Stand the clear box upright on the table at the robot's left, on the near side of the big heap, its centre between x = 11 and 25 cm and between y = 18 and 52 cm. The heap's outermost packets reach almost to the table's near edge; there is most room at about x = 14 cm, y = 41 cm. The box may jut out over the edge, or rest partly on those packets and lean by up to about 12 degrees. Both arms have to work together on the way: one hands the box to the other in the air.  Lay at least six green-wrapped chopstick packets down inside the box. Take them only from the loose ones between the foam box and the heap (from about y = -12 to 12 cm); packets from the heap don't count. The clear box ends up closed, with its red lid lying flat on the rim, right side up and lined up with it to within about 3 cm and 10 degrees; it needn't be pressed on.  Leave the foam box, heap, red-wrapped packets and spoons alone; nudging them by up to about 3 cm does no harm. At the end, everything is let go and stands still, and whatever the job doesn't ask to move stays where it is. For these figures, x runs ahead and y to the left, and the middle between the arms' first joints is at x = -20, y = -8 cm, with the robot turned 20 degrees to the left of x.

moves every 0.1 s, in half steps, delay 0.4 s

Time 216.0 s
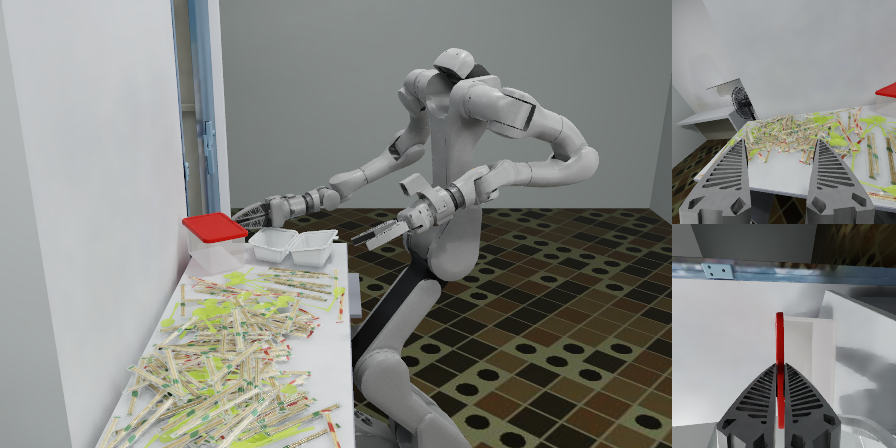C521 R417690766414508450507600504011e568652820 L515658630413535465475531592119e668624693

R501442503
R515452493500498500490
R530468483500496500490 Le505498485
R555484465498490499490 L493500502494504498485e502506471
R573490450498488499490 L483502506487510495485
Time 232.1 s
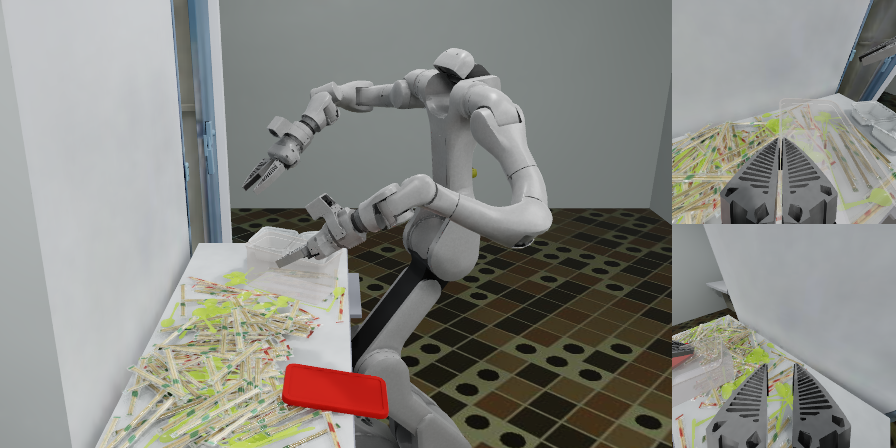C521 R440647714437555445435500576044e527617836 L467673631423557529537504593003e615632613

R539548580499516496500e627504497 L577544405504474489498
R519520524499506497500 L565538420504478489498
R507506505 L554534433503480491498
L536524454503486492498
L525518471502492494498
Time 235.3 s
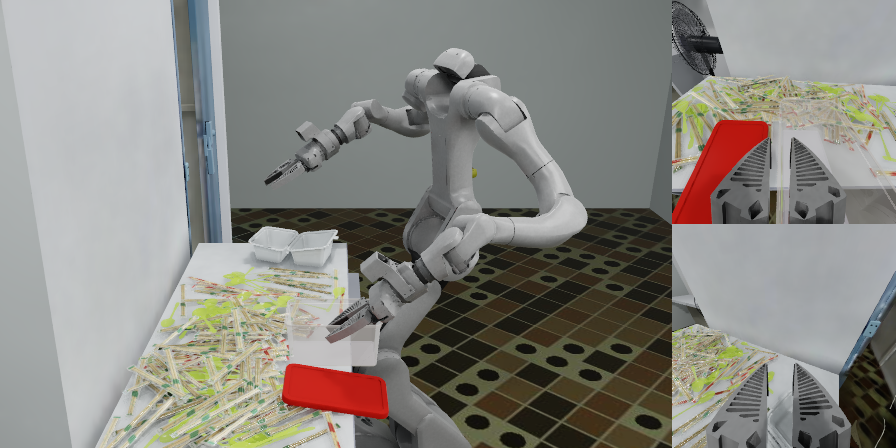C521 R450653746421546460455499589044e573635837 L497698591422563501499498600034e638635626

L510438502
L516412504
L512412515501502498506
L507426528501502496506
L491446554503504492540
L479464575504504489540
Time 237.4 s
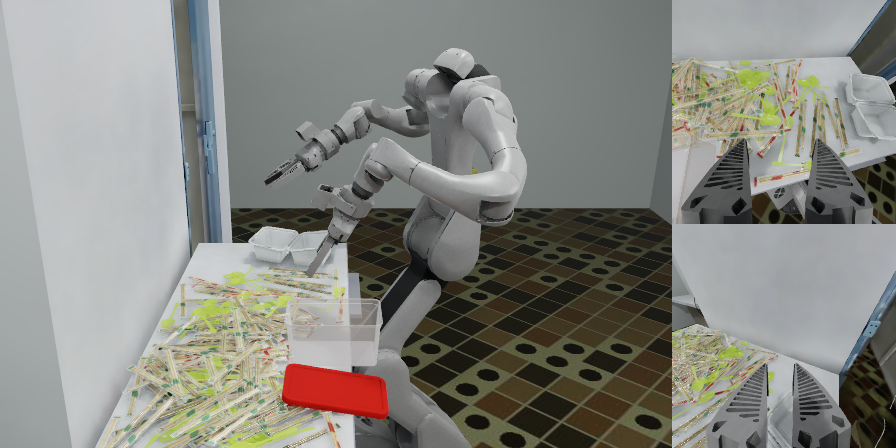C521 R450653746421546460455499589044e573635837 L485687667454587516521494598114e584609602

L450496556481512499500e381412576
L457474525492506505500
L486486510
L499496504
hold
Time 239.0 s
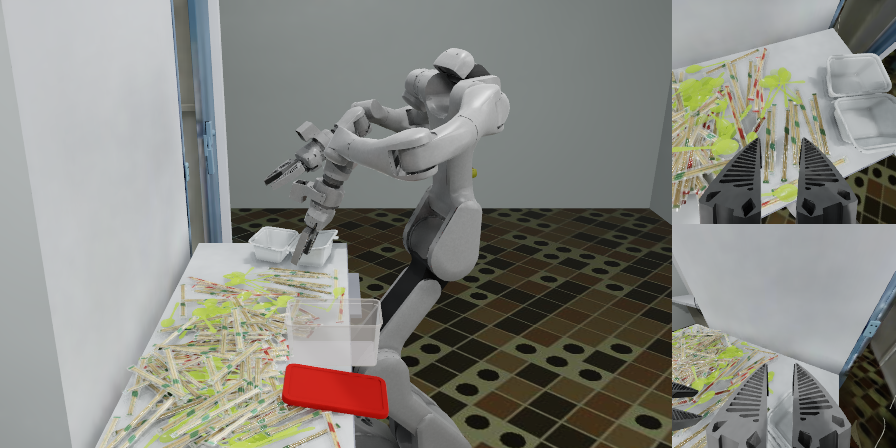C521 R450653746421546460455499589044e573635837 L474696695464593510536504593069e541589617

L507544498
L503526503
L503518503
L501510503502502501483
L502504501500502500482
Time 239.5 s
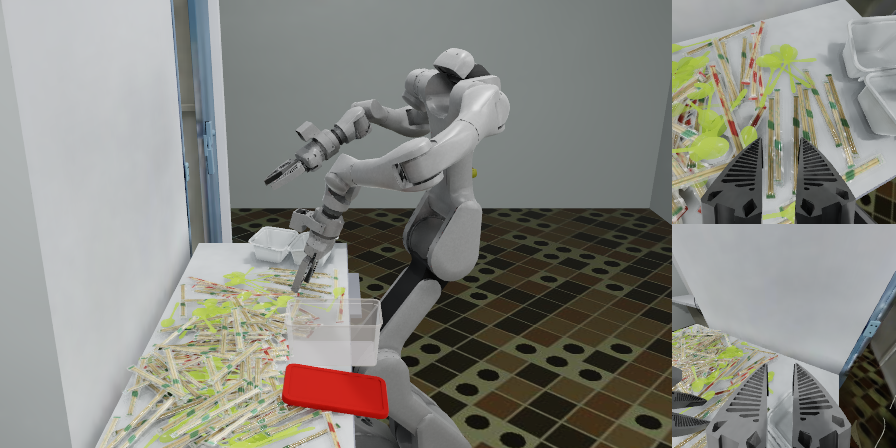C521 R450653746421546460455499589044e573635837 L475715691465593511539504592064e542595617

L501502498500500500475
L503502499501500498484
L503504499501500498494e494490504
L503506499e494490504
L500502500500500500491
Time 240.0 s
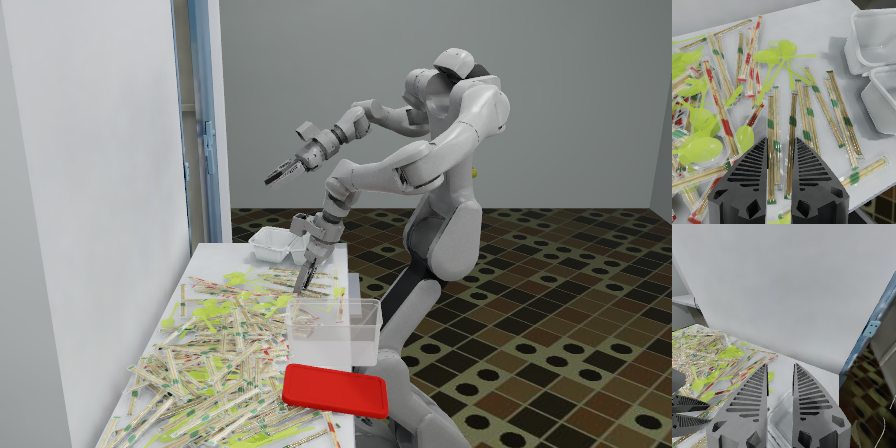C521 R450653746421546460455499589044e573635837 L475717691465593512539503592040e541597618

L500502500500500500491
L502500501500500500493
L501500503500500500493
L501490503500500500493
L501482503
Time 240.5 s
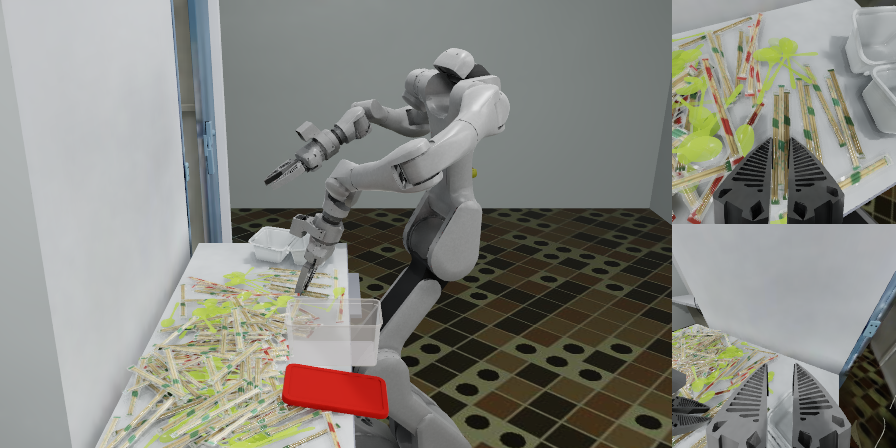C521 R450653746421546460455499589044e573635837 L475718691466593512539503592027e541595618

L498462499
L497446497
L495454496
L495468496
L499484497e498478499
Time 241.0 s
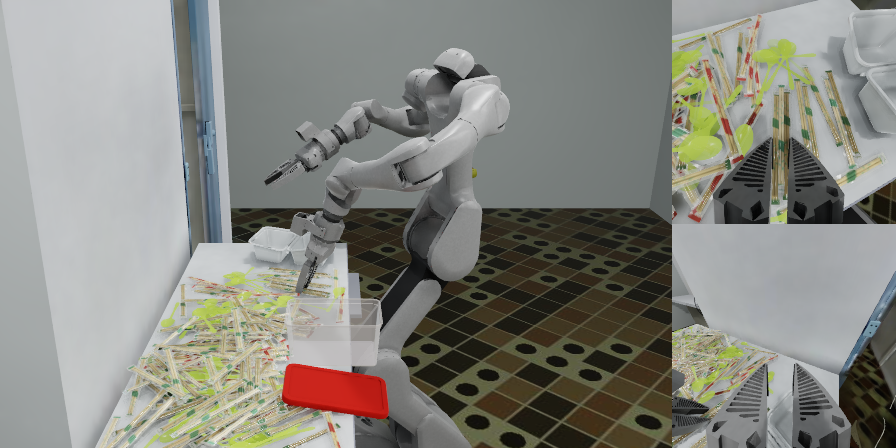C521 R450653746421546460455499589044e573635837 L476716691466593512539502592027e541594618

L499492497e497482501
L496492501
L499496504
hold
hold
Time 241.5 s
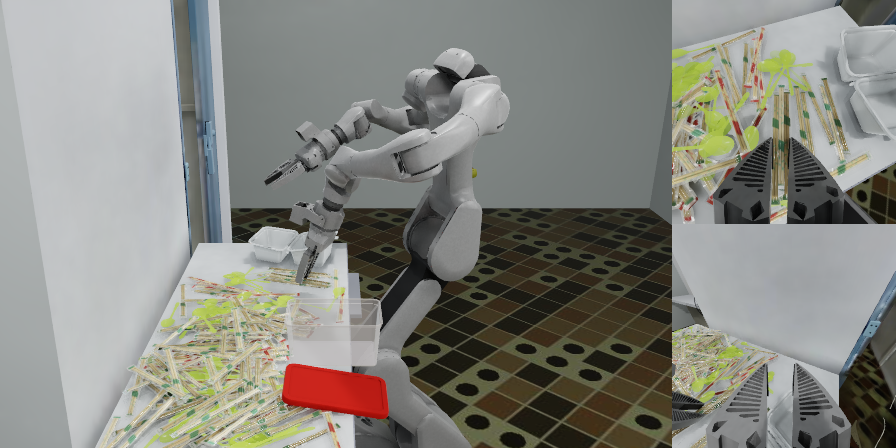C521 R450653746421546460455499589044e573635837 L475709691466593511539503592027e541589617

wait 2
L499490502
L500480500
L498456495
L497438490
L500432477503500499490
L505434462504502495490
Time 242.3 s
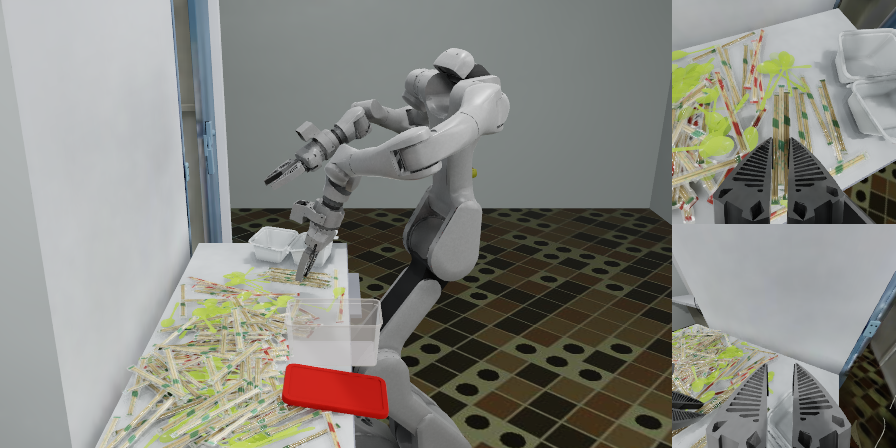C521 R450653746421546460455499589044e573635837 L476707691466593512539502592027e541587616

L516442433510502491490e555446460
L521450414513502488490e570456455
L526454382512500485490
L533458367512500483490
L536464360508498484490
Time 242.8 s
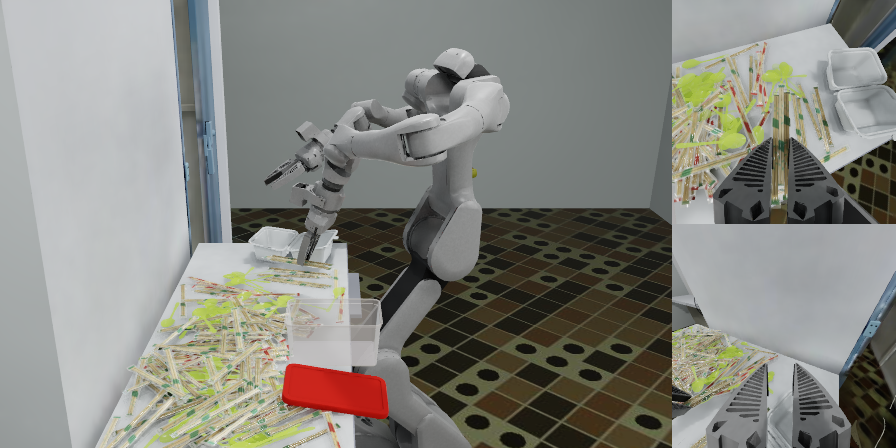C521 R450653746421546460455499589044e573635837 L478693688470594517540497591027e547578612

L541468359505498485490
L542474362500496487504
L544478363495494490500
L541482364489494494490
L539486363484494496490
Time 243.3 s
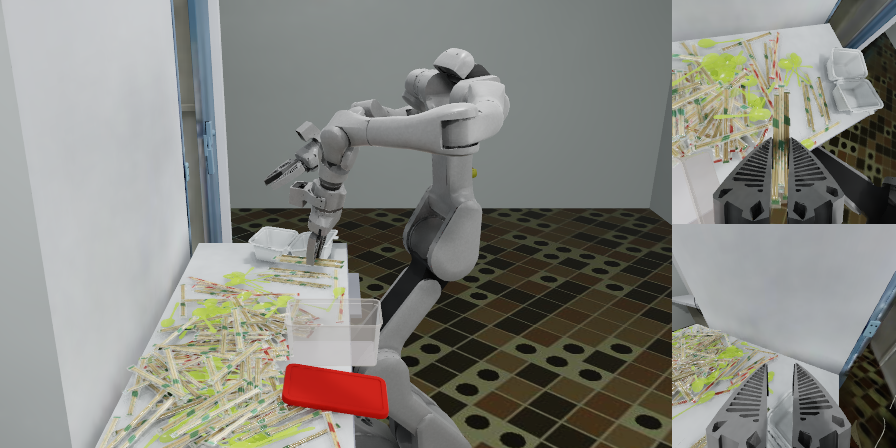C521 R450653746421546460455499589044e573635837 L486682661483594528541481589027e564571602

L538494371478492501504
L537498381476490502500
L531502398478492503500e546486496
L520498416479494505490
L506492443485496507490
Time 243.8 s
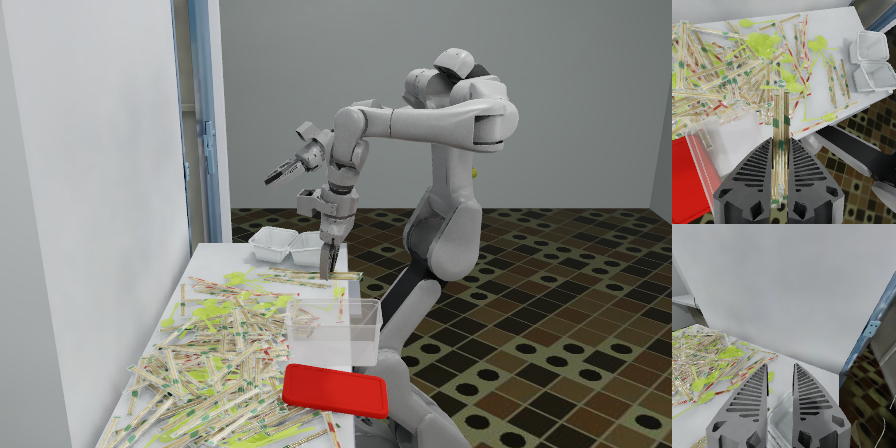C521 R450653746421546460455499589044e573635837 L496678628487597520537486592027e578568599

L507498462490496503504
L506500479
L504500489
L503500492500498500490
L505500493
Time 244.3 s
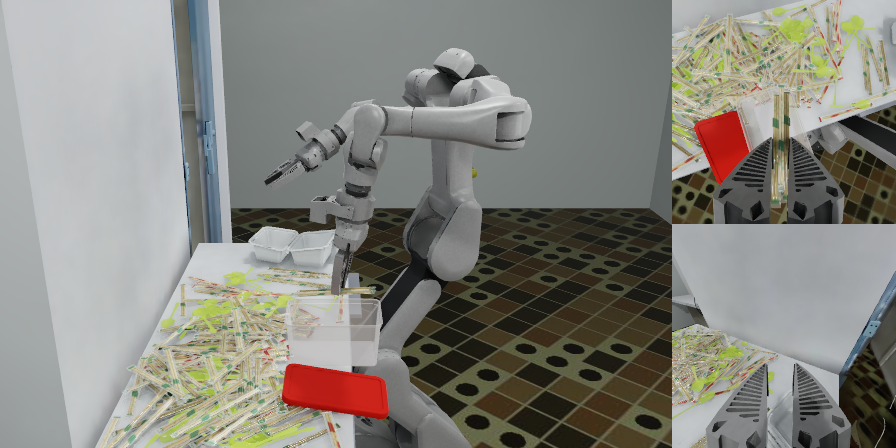C521 R450653746421546460455499589044e573635837 L501678609484599504533501594027e587567598

L503500492498500499504
L499500496
hold
hold
hold
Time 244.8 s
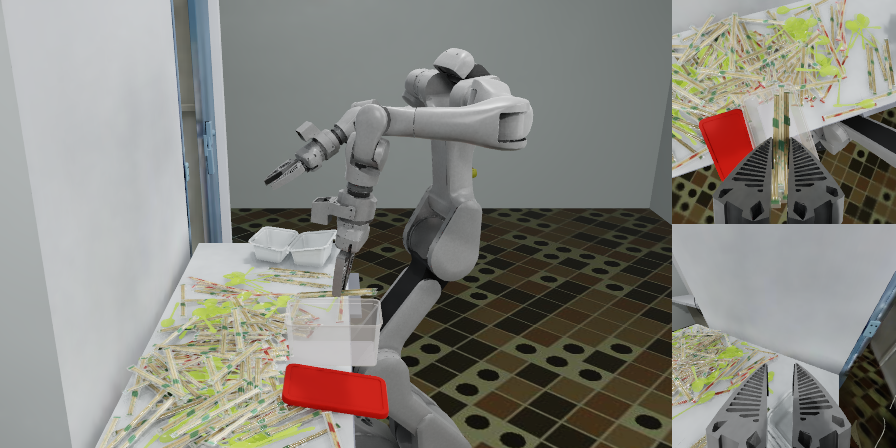C521 R450653746421546460455499589044e573635837 L502678607484599503532502595027e588567598

L503508499
L504516499501500503490
L506536500
L510552502501500503504
L506566502
L502574501
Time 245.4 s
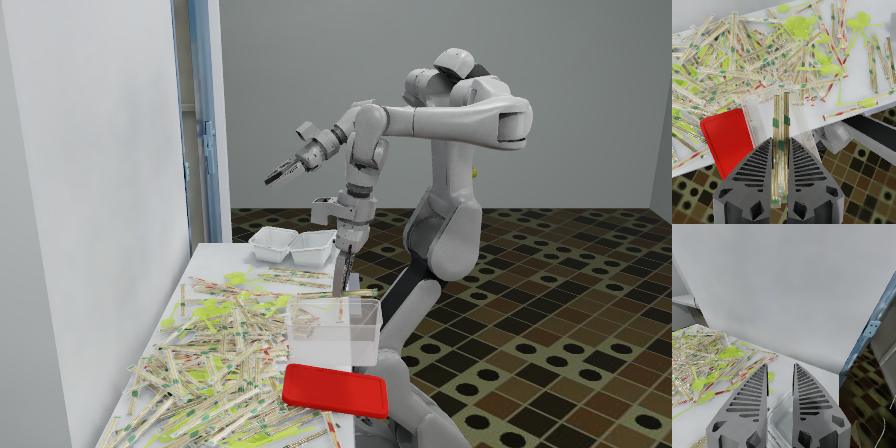C521 R450653746421546460455499589044e573635837 L502679606484599503532503595027e588567598

L500578500
L499578502
L499570502
L499564502e481512499
L499550502501500504500e489508500
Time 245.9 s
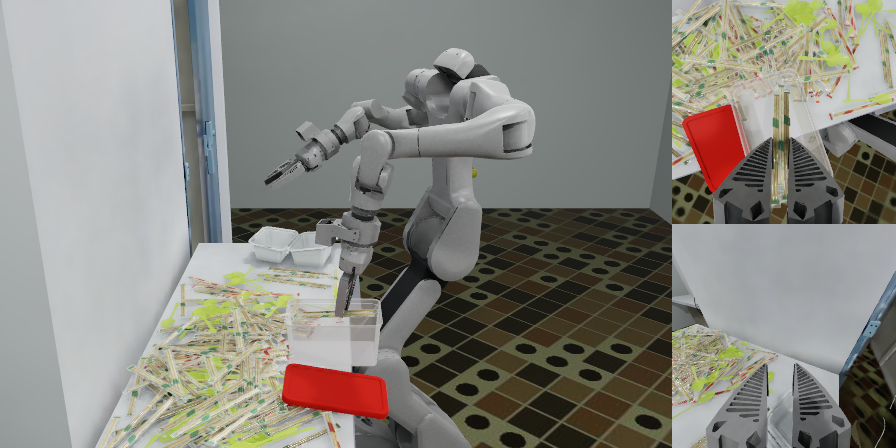C521 R450653746421546460455499589044e573635837 L504693606483598503532503595027e588572597

L487528500501500509490
L485518499501500509490
L494520500501500504504
L500514500501500503514
L499508497499500502513
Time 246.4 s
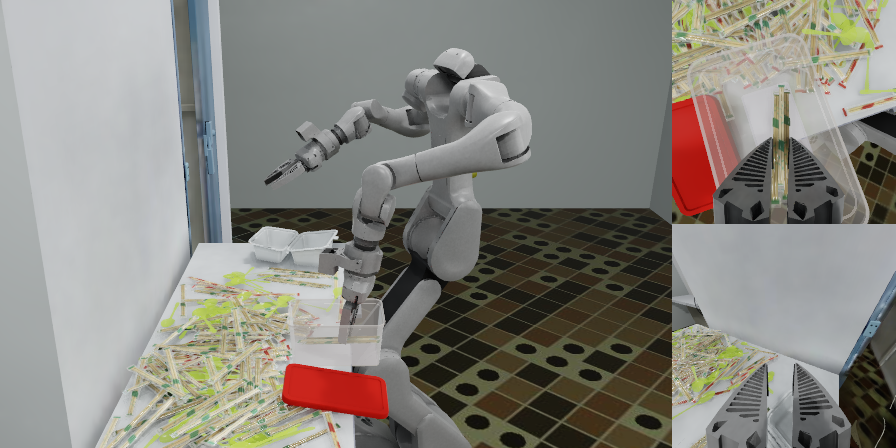C521 R450653746421546460455499589044e573635837 L505709607482598504532502595027e585576597

L500504500500500500509
hold
hold
L501502504
hold
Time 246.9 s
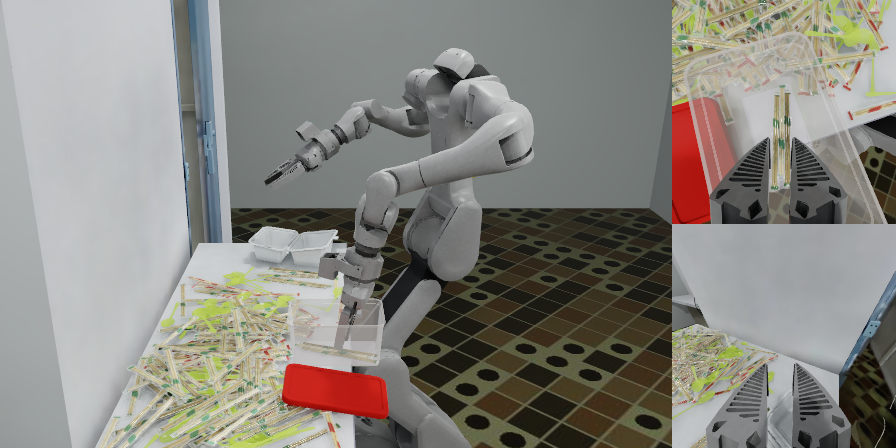C521 R450653746421546460455499589044e573635837 L503712606479598504532503595038e585577597

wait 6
L500488500
L500474500
L499442496
L499418496
L495400496500496500500
L495392496498492499500
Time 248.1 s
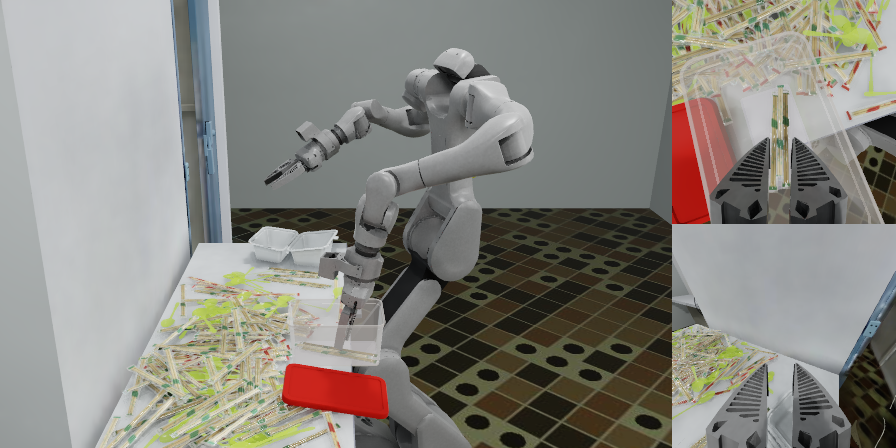C521 R450653746421546460455499589044e573635837 L504711607479598504532503595038e586576597

L490404503498492499500
L487418512498492499500
L482444543497494501514
L476462566499498504514
L471476596499500504521
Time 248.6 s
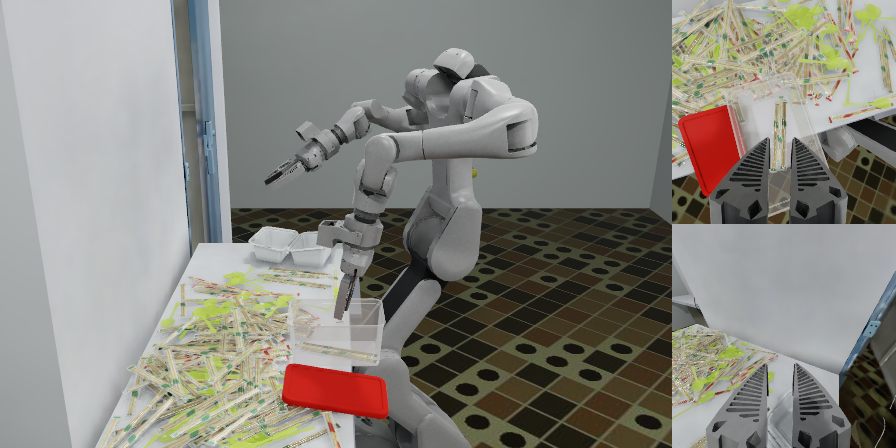C521 R450653746421546460455499589044e573635837 L503690608480598504529502596038e590570597

L462480616500500506515
L461486624500500506508
L461488624499500508500
L460494626499502508500
L462500629500502506500
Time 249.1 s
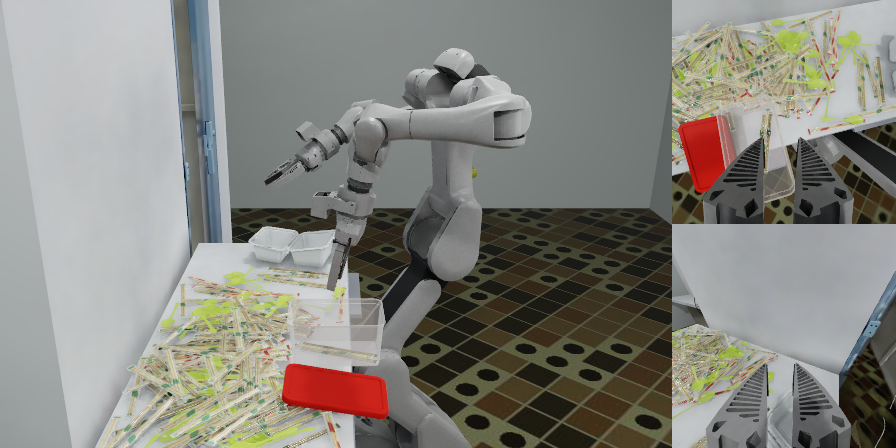C521 R450653746421546460455499589044e573635837 L498679626478598503524502597061e584565598

L464508629501500504500
L467512631502500505500
L469518631502500507500
L469522633500502506500e397492571
L472528635501502504500e396494586
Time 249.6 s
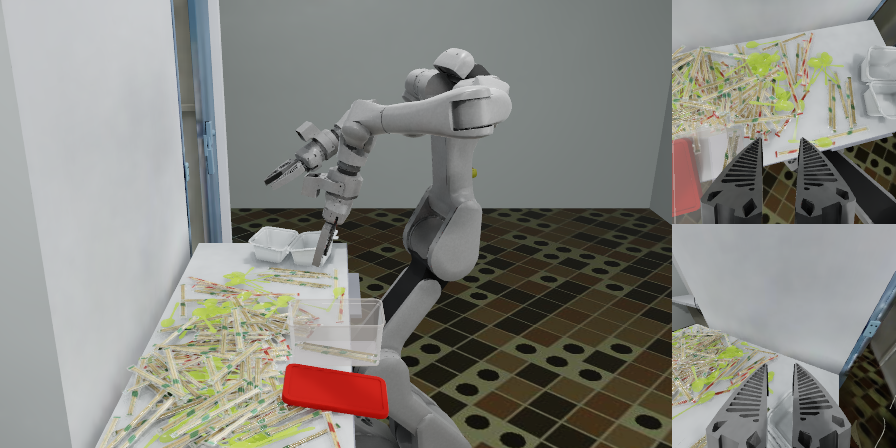C521 R450653746421546460455499589044e573635837 L489678657473596503523503597065e566562604

L465526630500500506500
L466532628502500505500
L472540630502500505500
L477540615e435516604
L481536604501502503500e450506603
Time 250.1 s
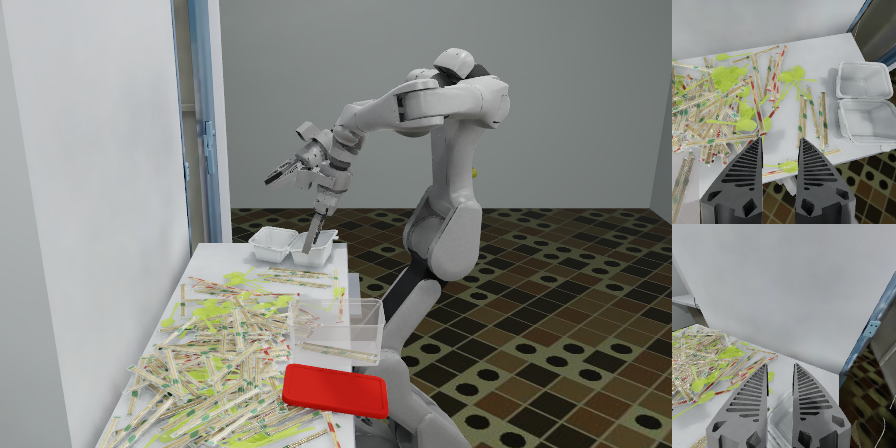C521 R450653746421546460455499589044e573635837 L481683690468595504522503598065e542562620

L480518572
L487510546
L494506521e493488530
L497500509e498484518
L493494502
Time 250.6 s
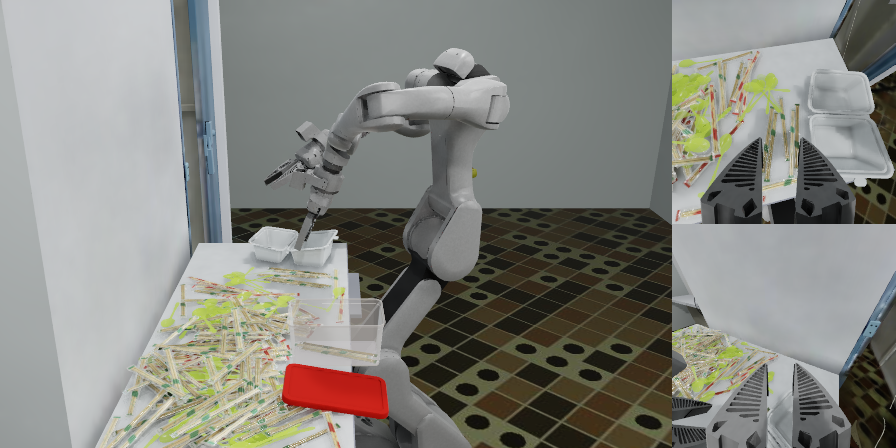C521 R450653746421546460455499589044e573635837 L474692717465594505521503598065e526567642

L494496500
L496496501
L496498501
hold
hold
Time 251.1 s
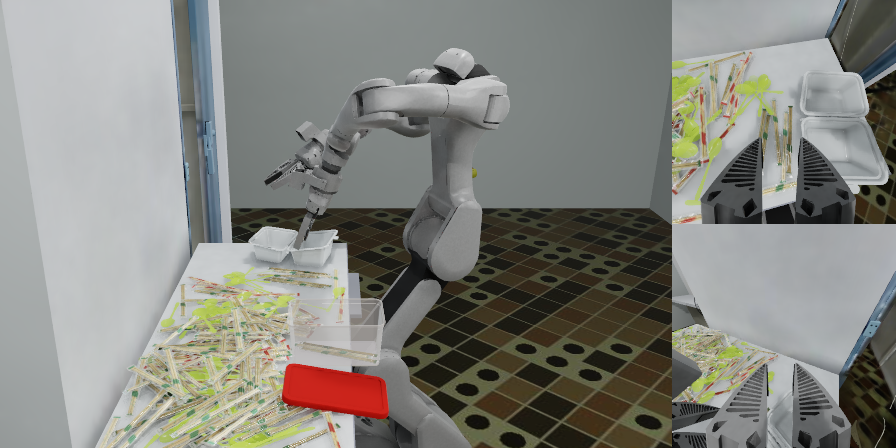C521 R450653746421546460455499589044e573635837 L473693721465593505521503598065e524566648

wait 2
L500510500499500502492
L497520501499500502492
L496546505500502500500e491504531
L491568507e487514542
L482570508502504501500
L486576510
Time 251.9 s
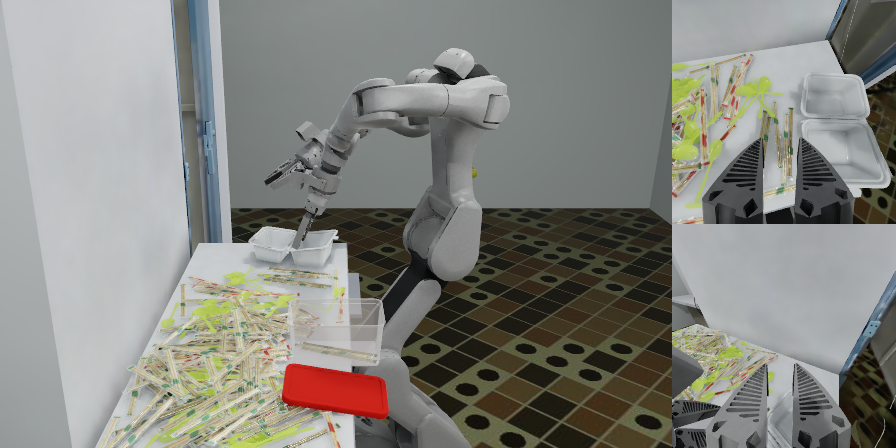C521 R450653746421546460455499589044e573635837 L472694721464593505521503598058e524567649

L496568505
L502554507498502499500e493526530
L502538505e494512528
L502526507
L503516503503500499486
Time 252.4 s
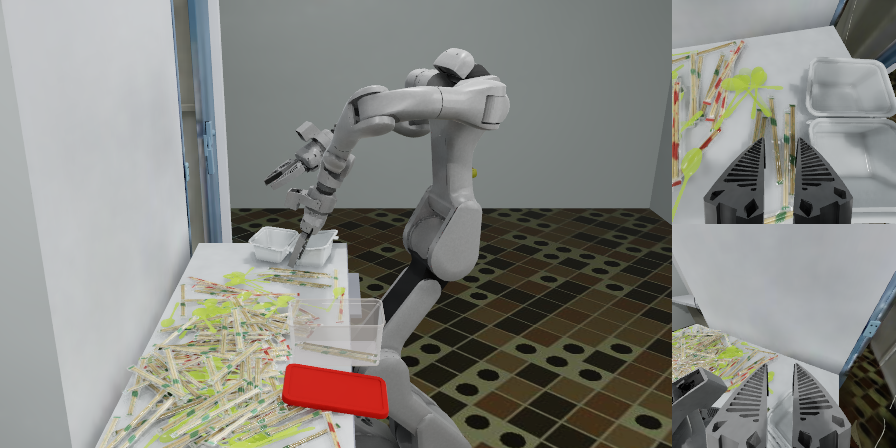C521 R450653746421546460455499589044e573635837 L469710722464593506523503597056e521573656

L504508501503500499486
L501504498500500500495
hold
hold
hold
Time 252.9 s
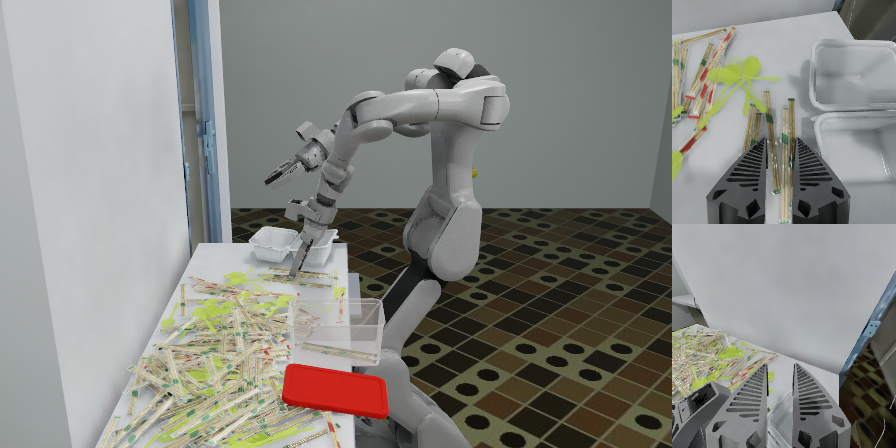C521 R450653746421546460455499589044e573635837 L469717723464593506525503597044e520577660

hold
L500500500500500500487
L500500500500500500487
L500500500500500500495
hold
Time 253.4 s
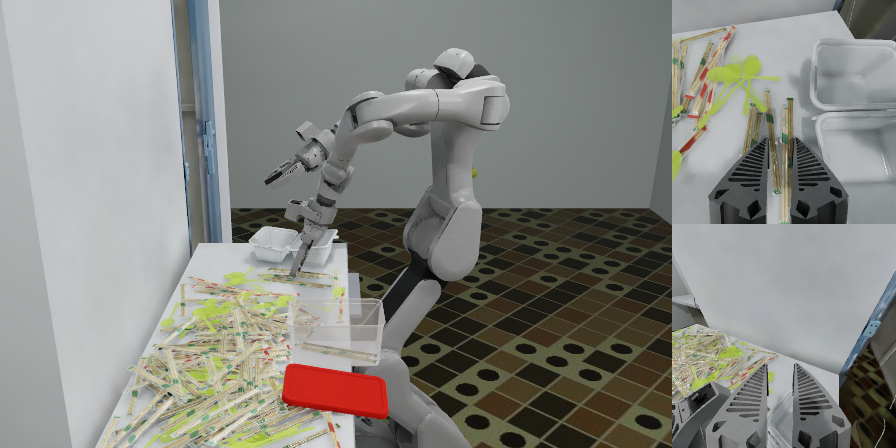C521 R450653746421546460455499589044e573635837 L469718722464593507525503597042e520577660

hold
hold
L500502500
L500504500
L500504500500500500491
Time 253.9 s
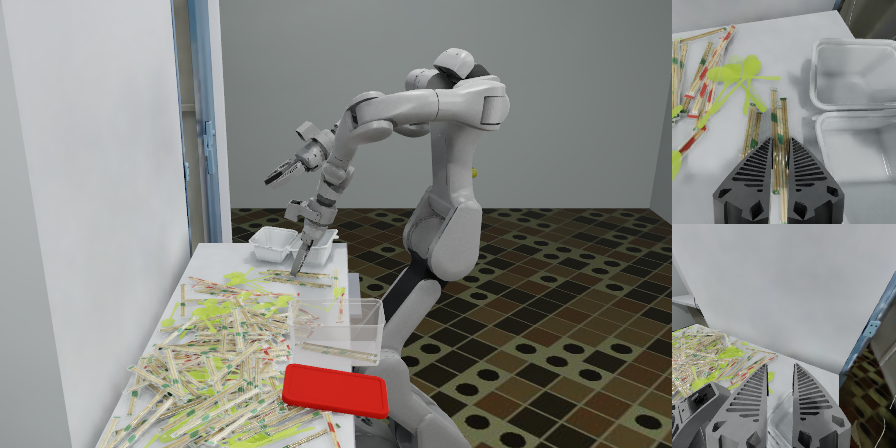C521 R450653746421546460455499589044e573635837 L469718723464593507525503597028e520577660

L501502498500500500491e499488515
L503500499500500500493e500484517
L500500500500500500493
L500500500500500500493
L508508496
L503504497
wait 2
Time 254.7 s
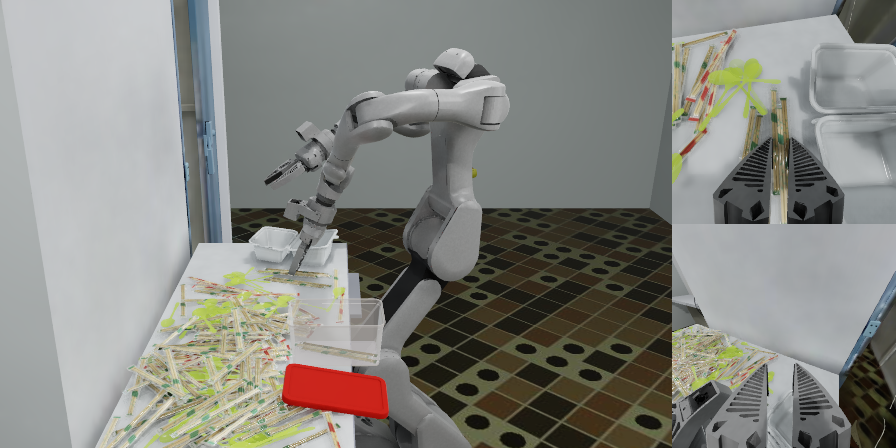C521 R450653746421546460455499589044e573635837 L468717723463593507524503597027e520577660

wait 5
L503492499
L503482499
L500462500
L497446501
L496454499e505454504
L496466499e505460510
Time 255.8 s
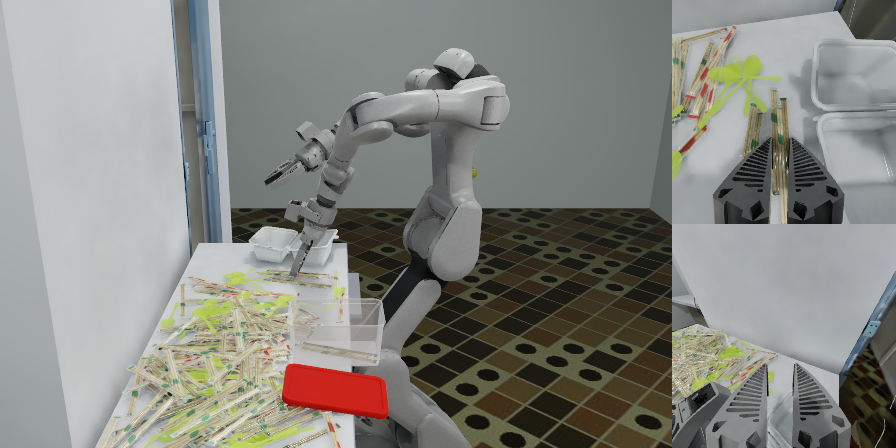C521 R450653746421546460455499589044e573635837 L469717722464593506524503597027e520577659

L493478502
L494490504
L498496506
L498496506
L498496506
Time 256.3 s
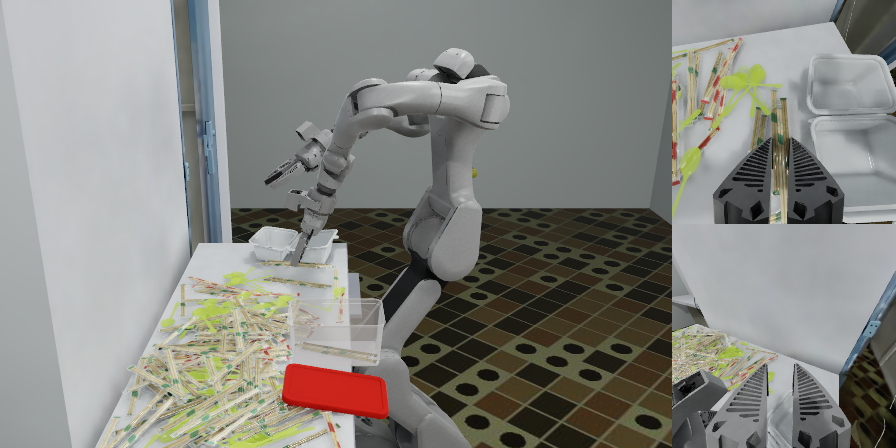C521 R450653746421546460455499589044e573635837 L469709722464593506524503597027e521569659

L499496504
L499496504
hold
hold
hold
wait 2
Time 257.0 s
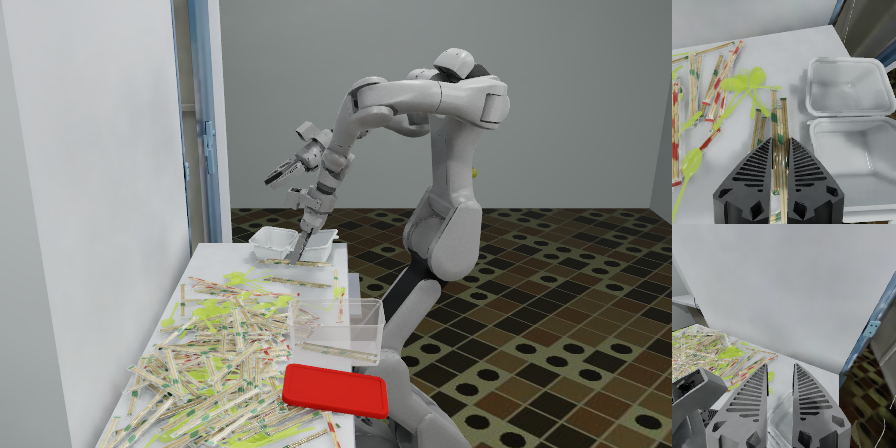C521 R450653746421546460455499589044e573635837 L469708722464593506524503597027e521568659

L500492500
L500482500
L500460494
L500444487498500499490e513448494
L503436469497496497490e519438483
L505432457497494497490
L511440429498492495490
L519450407498488493490
L525458384497484490490
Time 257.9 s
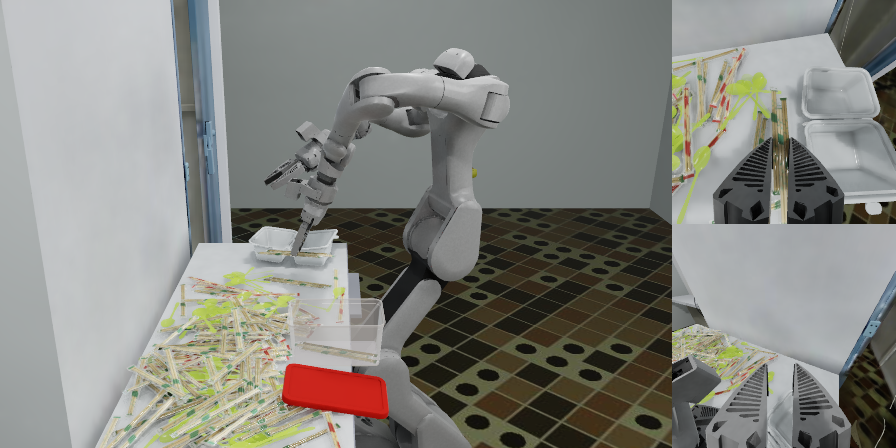C521 R450653746421546460455499589044e573635837 L470700722465593507523502597027e523561657

L529460372498482489490
L530462366498482489490
L529464368498482489490
L530468370500482489490
L530470370500482489490e570486425
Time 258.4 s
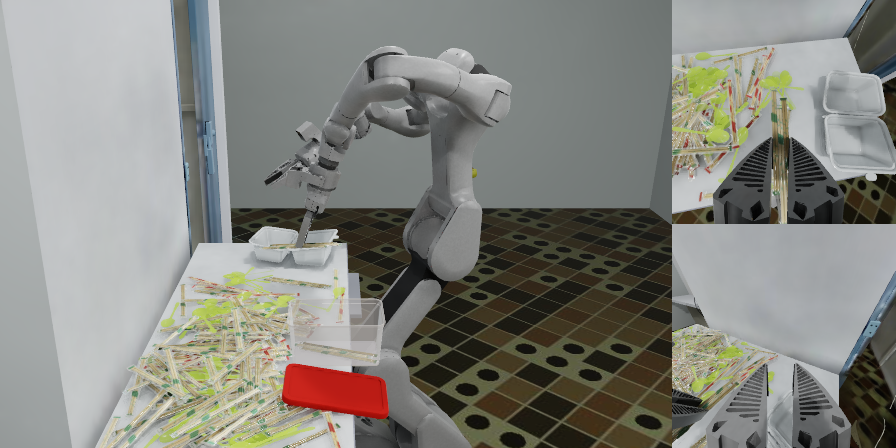C521 R450653746421546460455499589044e573635837 L476687702471596502514502599027e532549644

L533472369500482489490e570492430
L532478365500480489490
L530480366501480492490
L531482367501482492490
L530488366501482492490
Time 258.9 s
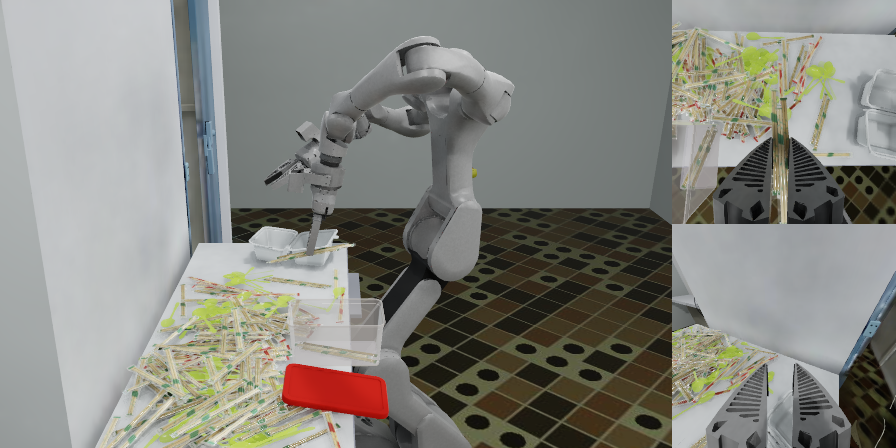C521 R450653746421546460455499589044e573635837 L484679669481598497499503600027e547542626

L530490366501482492490
L529494372501484492490
L529498381503484492490
L525502401502486494490
L523502419500490494490
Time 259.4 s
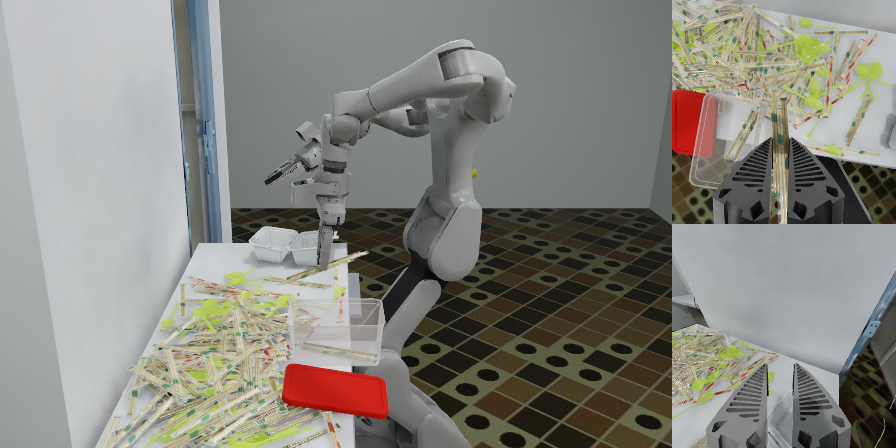C521 R450653746421546460455499589044e573635837 L493676636491599495483503598027e562543614

L517502447499494496490
L513504464
L511506483
L510506491
L508504495
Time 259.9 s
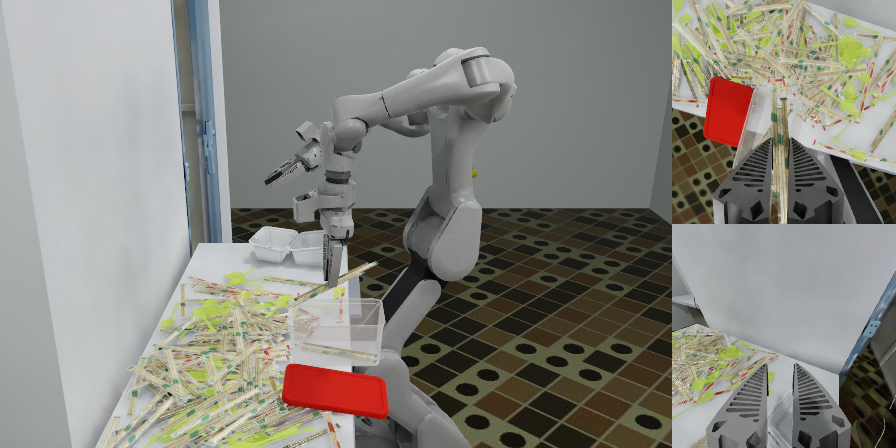C521 R450653746421546460455499589044e573635837 L498675612496600496472503596027e568546609

L508504496
L506504496
L506504496
L506504496
L505502498
L503502499
hold
